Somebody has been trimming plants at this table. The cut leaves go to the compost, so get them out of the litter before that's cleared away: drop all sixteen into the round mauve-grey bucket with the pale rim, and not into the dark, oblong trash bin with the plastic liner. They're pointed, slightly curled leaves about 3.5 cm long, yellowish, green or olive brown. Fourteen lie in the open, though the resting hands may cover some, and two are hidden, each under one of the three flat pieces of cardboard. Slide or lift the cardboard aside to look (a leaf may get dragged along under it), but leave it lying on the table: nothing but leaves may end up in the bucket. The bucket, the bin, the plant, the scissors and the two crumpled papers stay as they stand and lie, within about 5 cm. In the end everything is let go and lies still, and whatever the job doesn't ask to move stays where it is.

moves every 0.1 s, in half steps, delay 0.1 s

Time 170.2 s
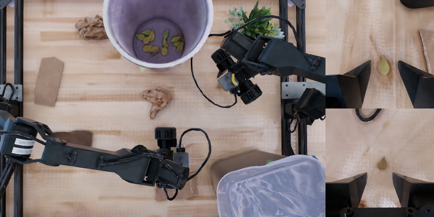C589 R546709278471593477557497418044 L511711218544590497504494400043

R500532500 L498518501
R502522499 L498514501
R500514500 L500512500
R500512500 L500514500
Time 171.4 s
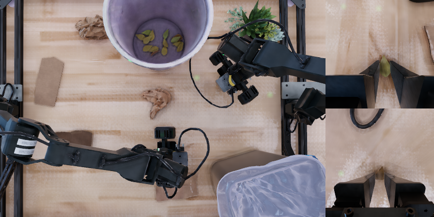C589 R546714278471593477557497418015 L511714219544590498505495400016

R498426501 L501422528
R498412501 L502406556
R498442501 L502438544
R500480500 L500478514
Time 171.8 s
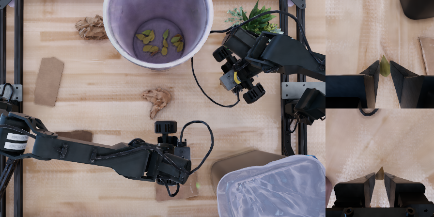C589 R546701278472593476557496418015 L512701225544590497505495400016

L500500496
hold
L502496503
hold
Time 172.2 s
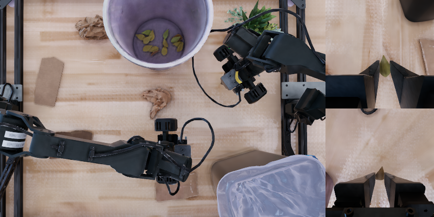C589 R546700278472593476557496418015 L512699225544590497504495400016

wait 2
R498472501502506503490 L500472500500496496490
R500444500502512506490 L500444500498494494490
R498412501505518511490 L498412508499490491490
R498398501506522513490 L496394517500488488490
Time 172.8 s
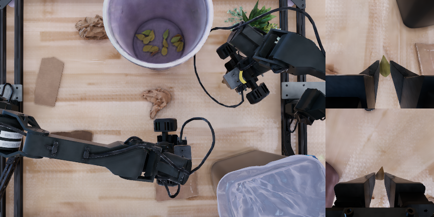C589 R547690278467592480551500414015 L512690225547588498507494400016

R497396502507522515490 L488396541501486487490
R498402501506520513490 L483402556501486487490
R498412501505518511490 L478414571502486489490
R498418504504518510490 L476420577501486487490
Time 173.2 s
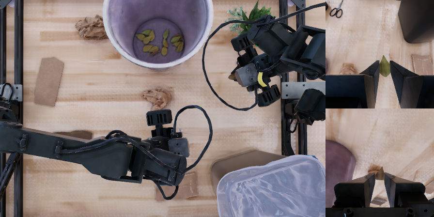C589 R546672278458590489539507408015 L510672233554584503515494401016

R489428509504516510490 L473428584500486488490
R484432512504516510490 L470434588501486490490
R477436519504516510490 L468438591502488489490
R472440523504516510490 L468440591501488487490
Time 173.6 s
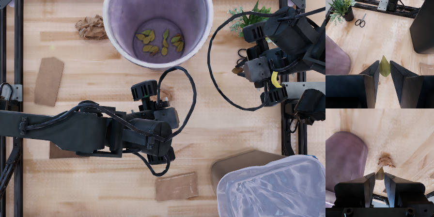C589 R544656281450587497527512404015 L504655253561579510526493404016

R462440529504516510490 L471440592500488488490
R457440532504516510490 L471438592500486488490
R449440539505518511490 L468440591501486487490
R445440544505520511490 L468440591501486487490
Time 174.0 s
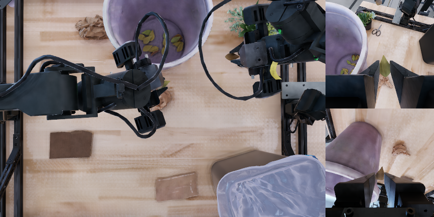C589 R537646286445584505516516403015 L499645269566574516533490406016

R437440550505522511490 L469440593500488488490
R430440554506522513490 L470440590500488488490
R426440559507524515490 L468440591501488487490
R423440561507524515490 L468438591501486487490
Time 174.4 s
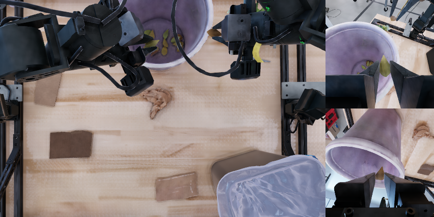C589 R524634297440579517500521402015 L494632288570568522541487410016

R435448551505520511490 L476450577501488490490
R448460540504516510490 L480460562500492493490
R472480520503510505518 L490482533501496497517
R491494508501504502518 L498494511500500500517
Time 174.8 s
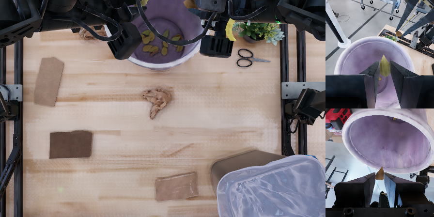C589 R512626306438573527486524404016 L489623303573563528546485413017

R500500500500500500515 L502502499500500500514
hold
hold
hold
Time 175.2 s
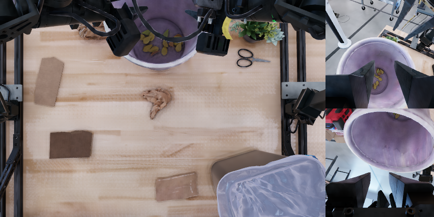C589 R512625306438573528485524404032 L489623303573563528546485413031

hold
R516482480496502505540 L484486479503506498540
R532468461492504510540 L466468462508510497540
R546454445491504515536 L454454446510514496536
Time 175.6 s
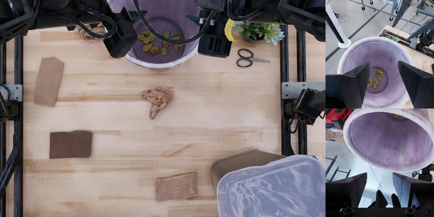C589 R514623304437572528484523404053 L487621301574562527545486412054

R550450440490504518517 L448448441511516495516
R551450439488504519506 L447452439511516495506
R553450438487504517500 L447450439511516495500
R545458448490504514500 L456460450508512495500
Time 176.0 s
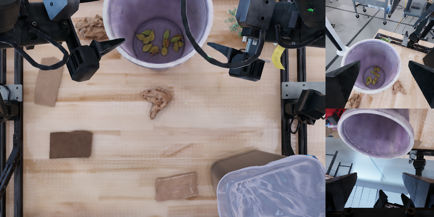C589 R523613292429566525479514403079 L477610289579557523534491406079

R538464459493504512500 L463464457507510496500
R520480480497502507500 L481482477503506498500
R506494494 L493494493
hold
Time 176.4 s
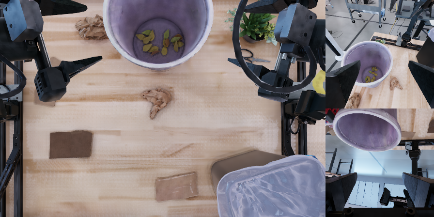C589 R530608285425562524476508403079 L471604282581554521528494404079

hold
hold
hold
hold
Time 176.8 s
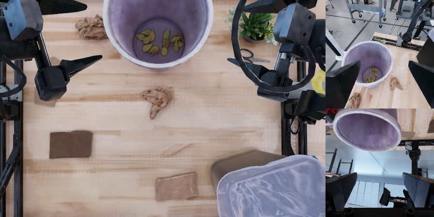C589 R529608285425562524476508403079 L471604282581554521528494404079

hold
hold
hold
hold
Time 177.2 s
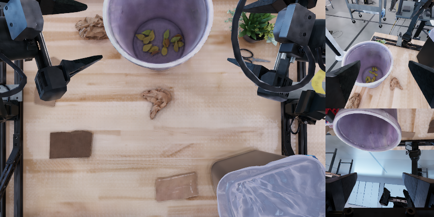C589 R529608285425562524476508403079 L471604282581554521528494404079

hold
hold
hold
hold
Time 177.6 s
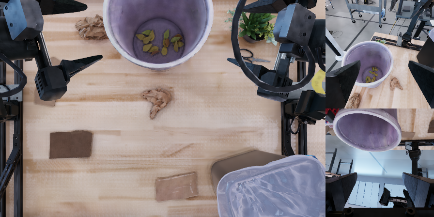C589 R529608285425562524476508403079 L471604282581554521528494404079

done
